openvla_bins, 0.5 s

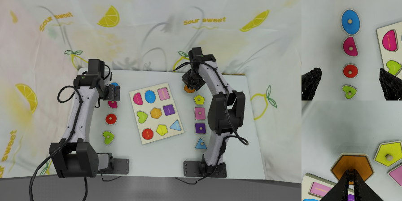R 208 -72 941, -1 33 94, 68 69 -24, 9. L -202 -24 824, 0 13 99, 100 3 0, 93. Camera 910, 2 -36 -93

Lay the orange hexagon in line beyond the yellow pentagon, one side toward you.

155 112 137 126 137 151 0 128 128 128 128 128 129 254
